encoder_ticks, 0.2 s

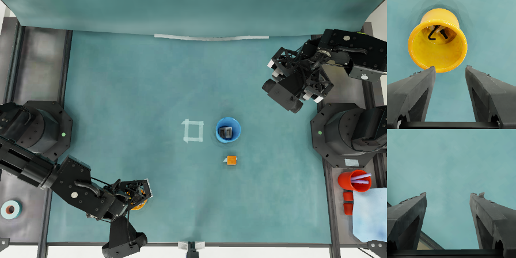R joints -27 -19 39 0 71 -77, 107 -256 155, -2 -1 -100, 65 76 -2, 40. L joints -31 6 24 0 62 39, -179 174 96, 2 3 -100, -32 95 3, 28. Camera -146 3 788, 21 -1 -98, 1 -100 1
1742,1830,2494,2053,2854,1175,40,1690,2111,2321,2050,2756,2497,28

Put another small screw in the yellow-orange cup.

1742,1830,2494,2053,2854,1175,40,1630,1991,2448,2042,2763,2379,30
